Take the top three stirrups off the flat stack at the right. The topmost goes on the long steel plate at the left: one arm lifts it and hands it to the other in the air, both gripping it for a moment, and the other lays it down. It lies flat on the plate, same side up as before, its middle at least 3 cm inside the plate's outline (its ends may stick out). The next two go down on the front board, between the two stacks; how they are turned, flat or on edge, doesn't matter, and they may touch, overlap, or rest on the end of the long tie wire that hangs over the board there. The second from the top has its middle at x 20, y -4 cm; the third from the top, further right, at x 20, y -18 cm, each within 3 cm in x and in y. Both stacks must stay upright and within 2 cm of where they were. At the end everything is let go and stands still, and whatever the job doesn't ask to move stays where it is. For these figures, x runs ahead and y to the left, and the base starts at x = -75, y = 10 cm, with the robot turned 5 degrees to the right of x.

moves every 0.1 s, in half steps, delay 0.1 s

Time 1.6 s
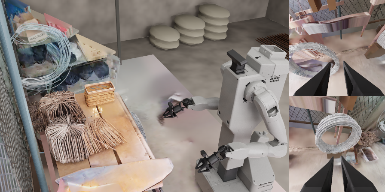C534 R537890743413545481471484594020e687890782 L585894603418548469474516595034e732889653 E500520

hold
hold
R500486500e500486500 L501486498e499486502
R500472500e500472500 L501472498e500472500
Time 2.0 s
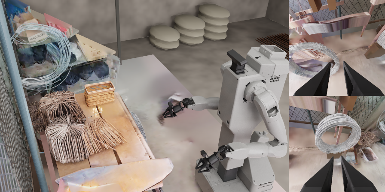C534 R537889744413545480470484594020e686889782 L585894603418548470474516595034e732887653 E500520

R500460500e500460500 L501460498e500460500
R500456500e500456500 L501456498e500456500
R500456500e500454500 L500456500e500454500
R500454500e500454500 L500454500e500454500
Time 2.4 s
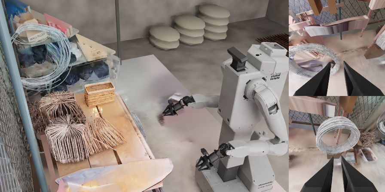C534 R537883744413545480470484594020e686884782 L585888603418548469474516595034e732883653 E500520

R500454500e500456500 L500454500e500456500
R500454500e500456500 L500456500e500456500
R500456500e500456500 L500456500e500456500
R500456500e500454500 L500454500e500454500
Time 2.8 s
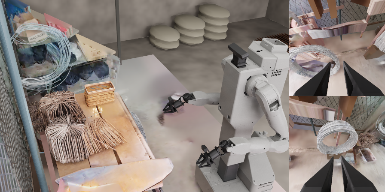C534 R537877744413545480470484594020e686877782 L585881603418548469474516595034e732876653 E500520

R500456500e500454500 L500454500e500454500
R500454500e500454500 L500454500e500454500
R500454500e500456500 L500456500e500456500
R500456500e500456500 L500456500e500456500
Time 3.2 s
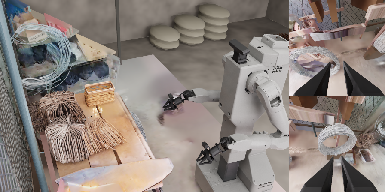C534 R537869744413545480470484594020e686870782 L585874603418548469474516595034e732869653 E500520

R500456500e500456500 L500456500e500456500
R500456500e500454500 L500454500e500454500
R500454500e500454500 L500454500e500454500
R500454500e500454500 L500454500e500454500
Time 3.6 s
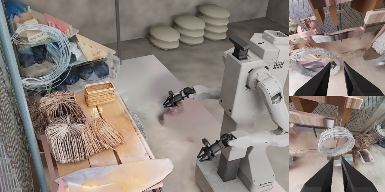C534 R537862744413545480470484594020e686863782 L585867603418548469474516595034e732862653 E500520

R500454500e500454500 L500454500e499456502
R500456500e500456500 L500456500e500456500
R500456500e500456500 L500456500e500456500
R500456500e500456500 L500456500e500456500
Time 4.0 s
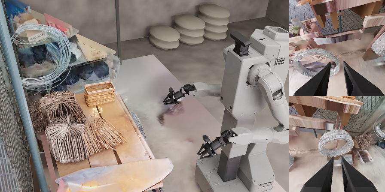C534 R537855744413545480470484594020e686856782 L585860603418548469474516595034e732855653 E500520

R500456500e500454500 L500454500e500454500
R498454499e500454500 L500454500e500454500
R500454500e500454500 L500454500e500454500
R500454500e500454500 L498454499e500456500
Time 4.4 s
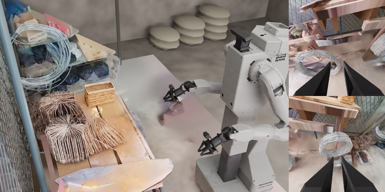C534 R537848744413545480470484594020e686848782 L585852603418548469474516595034e732847653 E500520

R500456500e502456501 L500456500e500456500
R500456500e500456500 L500456500e500456500
R500454500e500456500 L500456500e500456500
R500454500e500454500 L500456500e500454500
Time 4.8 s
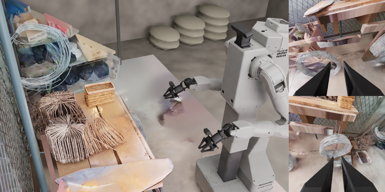C534 R537842744413545480470484594020e686842782 L585846603418548469474516595034e732841653 E500520

R500456500e500454500 L500456500e500454500
R500456500e500454500 L500456500e500454500
R500456500e500456500 L500456500e500456500
R500454500e500456500 L500456500e500456500
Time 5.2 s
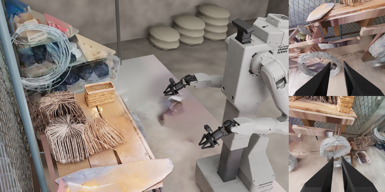C534 R537834744413545480470484594020e686834782 L585838603418548469474516595034e732833653 E500520

R500454500e500456500 L500456500e500456500
R500456500e500454500 L500456500e500454500
R500456500e500454500 L500456500e500454500
R500454500e500454500 L501456498e500454500
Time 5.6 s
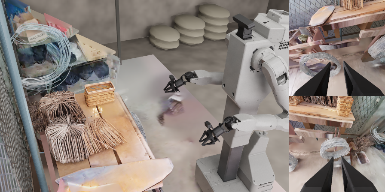C534 R537827744413545480470484594020e686828782 L585832603418548469474516595034e732827653 E500520

R500454500e500456500 L500456500e500454500
R500456500e500456500 L500456500e500456500
R500456500e500456500 L500456500e500456500
R500456500e500456500 L500456500e500454500
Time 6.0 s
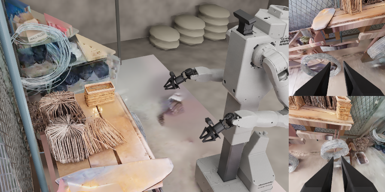C534 R537820744413545480470484594020e686821782 L585825603418548469474516595034e732820653 E500520

R500454500e500454500 L500456500e500454500
R500454500e500454500 L500456500e502454501
R500456500e500456500 L501456498e500454500
R500456500e500456500 L500456500e500456500
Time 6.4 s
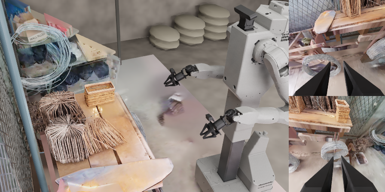C534 R537813744413545480470484594020e686814782 L585818603418548469474516595034e732813653 E500520

R500456500e500456500 L500456500e502456501
R500454500e500456500 L500456500e502454501
R500454500e500454500 L500456500e502454501
R500454500e500454500 L500456500e502454501
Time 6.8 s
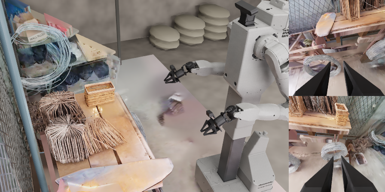C534 R537806744413545480470484594020e686807782 L585811603418548469474516595034e732806653 E500520

R500456500e500456500 L500454500e500454500
R500456500e500456500 L500454500e500456500
R500466500e500468500 L500466500e500468500
R500480500e500482500 L500482500e502480501
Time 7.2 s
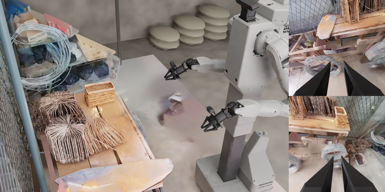C534 R537799744413545480470484594020e686801782 L585803603418548469474516595034e732799653 E500520

R500492500e500492500 L500494500e502492501
Re503494499 Le502494501
Re503496499 Le502494501
Re501496498 Le502496501
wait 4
B505500500
B510501500
B515501500
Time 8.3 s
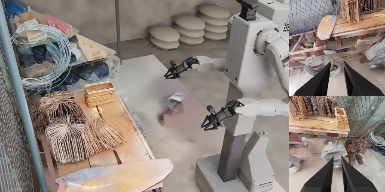C534 R537798743413545480470484594020e685799782 L585803603418548469474516595034e731798652 E500520

B519502500
B520502500
B520502500
B520502500
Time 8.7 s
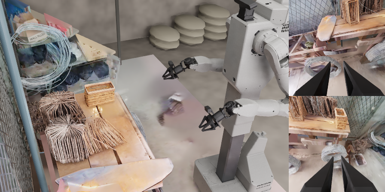C534 R533798742413545480470484594020e682799781 L581803602418548469474516595034e727798651 E500520

B520502500
B520503500
B520503500
B520503500
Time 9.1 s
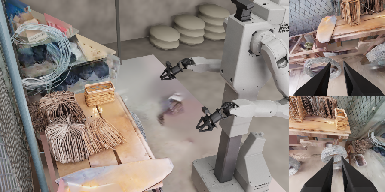C534 R528798740413545480470484594020e677799779 L576803600418548469474516595034e722798649 E500520

B520502500
B520502500
B520502500
B520503500
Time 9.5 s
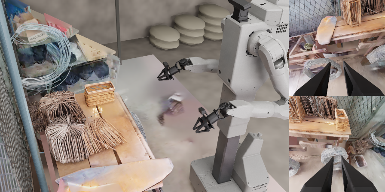C534 R524798738413545480470484594020e673799777 L572803598418548469474516595034e718798647 E500520

B520503500
B520503500
B520503500
B520502500
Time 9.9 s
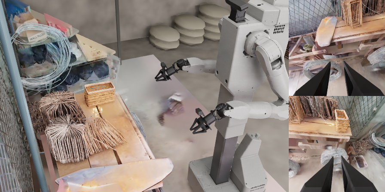C534 R518798736413545480470484594020e668799775 L567803596418548469474516595034e713798645 E500520

B520502500
B520502500
B521502500
B521503500
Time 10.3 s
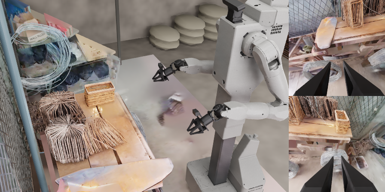C534 R514798734413545480470484594020e663799773 L562803594418548469474516595034e708798643 E500520

B521503500
B520503500
B520503500
B520502500
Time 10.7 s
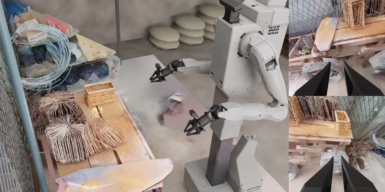C534 R510798733413545480470484594020e659799771 L558803592418548469474516595034e704798642 E500520

B520502500
B520502500
B520502500
B520503500
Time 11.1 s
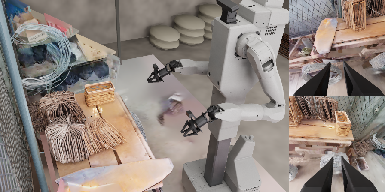C534 R504798731413545480470484594020e654799770 L553803590418548469474516595034e699798640 E500520

B515502500
B510502500
B506502500
hold
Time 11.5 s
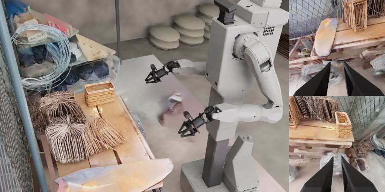C534 R501798729413545480470484594020e651799768 L550803589418548469474516595034e696798638 E500520

hold
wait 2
R494496500503496499500 L499496502499504497500
R488492498507492498500 L497494503497510495500
R473482498515482492500 L491488503493522489500
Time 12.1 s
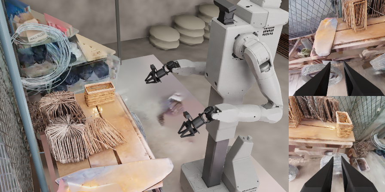C534 R501798729414546479469484594020e648799770 L549803589418549471476516596034e695798636 E500520

R459472496520474490500 L485480502488530486500
R444462497527464488500 L479472500483540480500
R435456498532460485500e333448642 L477470499482546478500
R432456495538454480500e303406679 L476470503481552473500e472438302
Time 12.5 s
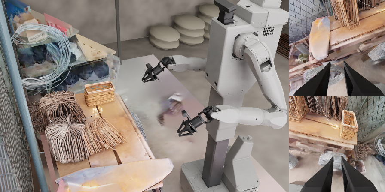C534 R495795728422556471451476584020e632796785 L547801590419557485499524597034e695794616 E500520

R425456497543446476500e240300758 L476472503479558468500e459418284
R434460502538456480500e263300740 L482478498483546476500e465434325
R424460508546448475500e230260738 L480482496480550471500e450420308
R412456514556438469500e205220723 L480478498477558466500e435398295
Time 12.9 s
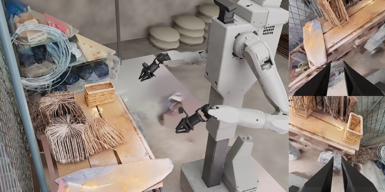C534 R491792724429561464440473575020e617789798 L544798592423563497520529594034e692787597 E500520

R395444521565430466500e184190698 L476474497476564463500e416376287
R380434533573422462500e174172668 L473470493473570460500e399354283
R369434551580416458500e175168632 L474466490470576457500e384340289
R356436570590414455500e182172597 L473462485468580456500e369332303
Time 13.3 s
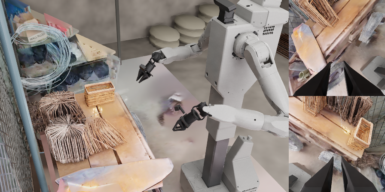C534 R487790715439567458426470560020e599779808 L541796596432572510545531584034e684777577 E500520

R346442583597408451500e186180564 L473458479464584453500e357334323
R335446599605402447500e188188531 L474456471461586452500e347342347
R321446615614396446500e187194502 L474456469460590447500e336354368
R306444630623388442500e186200470 L475454467457596442500e324364388
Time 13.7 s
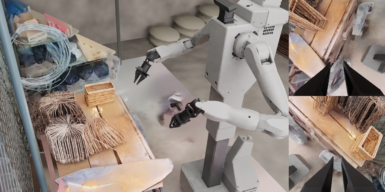C534 R483789706451573452414470541020e582770810 L537794599445581521569530566034e671766562 E500520

R293444642632382441500e185204440 L474450462454604439500e310374404
R284442654639376439500e185208409 L473446458452610434500e297380419
R272448665643376438500e192216386 L475444452448614431500e290380429
R259454673647374440500e198224360 L475440446445616430500e282380440
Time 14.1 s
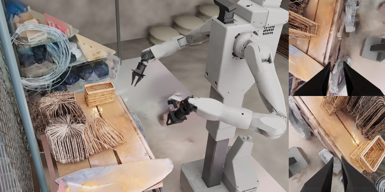C534 R479789701461578451408470526020e571764809 L534792602456585528583527550034e661761557 E500520

R250468681644382443500e212240350 L476438442444612432500e287380445
R244484687641390446500e226260340 L478442438443610434500e291382451
R252502694635398450500e248284343 L481450435444598438500e309388452
R264516696630408453500e267302347 L483452434447590443500e325388455
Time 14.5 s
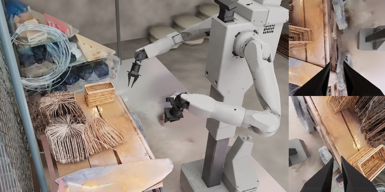C534 R472791698473584454404473506020e558754804 L532790604473591530595520525034e649754553 E500520

R279512696625416458500e288314355 L486452431451576451500e348388456
R294504693617424461500e309326368 L486452431457564457500e369392457
R309492691609434467500e330340381 L489454434461554465500e389404461
R326480684599444471500e351352394 L490458438465544470500e410416467
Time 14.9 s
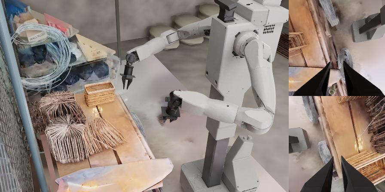C534 R464797701486592463403479486020e548748798 L532789602489596526599510505034e639748551 E500520

R346470676589452476500e371366409 L490462444472534476500e427432471
R366460659579462481500e392382424 L490466453478524485500e447448477
R386452640566470485500e410398440 L491470463484514491500e464464482
R409450616554478490500e430416455 L490476478492506498500e480480485
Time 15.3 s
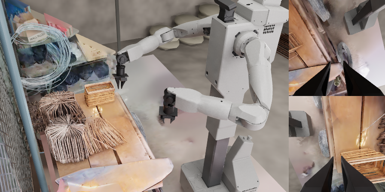C534 R455799710495598480405489471020e540740792 L531786597501599516600501491034e632742549 E500520

R429450587538486493500e447436469 L494488492e491494489
R450456553524492497500e464458480 Le497502491
R472468516508498502500 L503504499e496504492
R493486496 Le497502491
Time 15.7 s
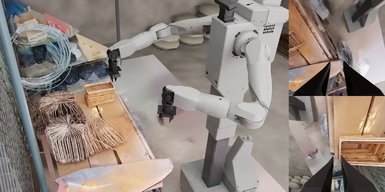C534 R444793724500600500407500463020e533731786 L530784595501599514599501489034e630739548 E500520

R506506495 Le497502491
R505508497 Le497502491
R503502497 Le496502492
Le496502492
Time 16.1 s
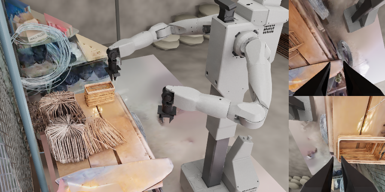C534 R444792724499600501407500463020e532731786 L530784595501599514599500489034e630739548 E500520

Le497502491
Le497502491
Le496502492
R497504503
R492508506
R492516506501498498500
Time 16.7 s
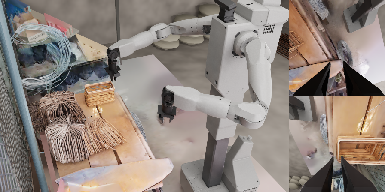C534 R444793723499600500408499462020e532731785 L530784595501599514599500489034e630739548 E500520

R491520508
R494524505
R497524503
R499522502e499496497
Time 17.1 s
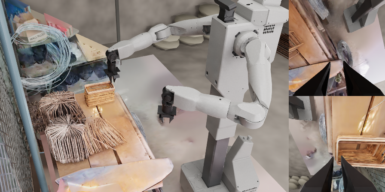C534 R442797724500600500408500461020e532732784 L530784595501599514599500489034e630739548 E500520

R499520502e498494499
R497508501
R494496500
R496494499
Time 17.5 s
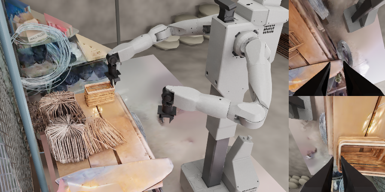C534 R444803725501600501408502461020e532733784 L530784595501599514599500489034e630739548 E500520

R496494499
R496494499
R498494499
R498494499
R497494501
R497496501
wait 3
R498494499
R496492499
R496492499
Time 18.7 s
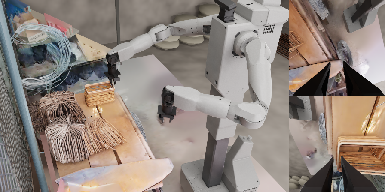C534 R443802725501600501408501461020e532732783 L530784595501599514599500489034e630739548 E500520

R499496497
hold
hold
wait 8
R499498502498500499480
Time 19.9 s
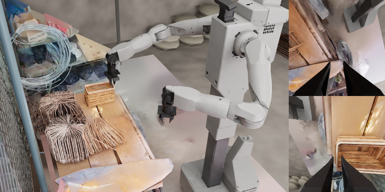C534 R442801724500600501408500461020e532732783 L530784595501599514599500489034e630739548 E500520

R500498500498500499480
R500496500500500500492
R499496502
hold
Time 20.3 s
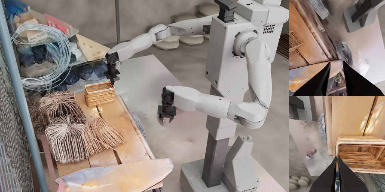C534 R442801724501600500408501461005e532732783 L530784595501599514599500489034e630739548 E500520

hold
R498490499
R496480499
R496464499
R494448498
R492450498
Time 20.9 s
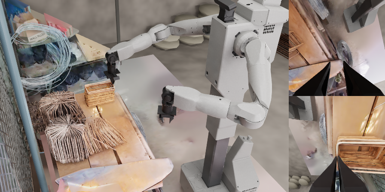C534 R443799724502600501408502460005e532731783 L530784595501599514599500489034e630739548 E500520

R492458499
R495478503
R497488501
R498494499
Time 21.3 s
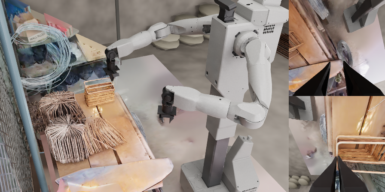C534 R442793724501600500408501460005e531729784 L530784595501599514599500489034e630739548 E500520

R497494501
R500494500
R500494500
R497494501
R497494501
R498494499
R500496500
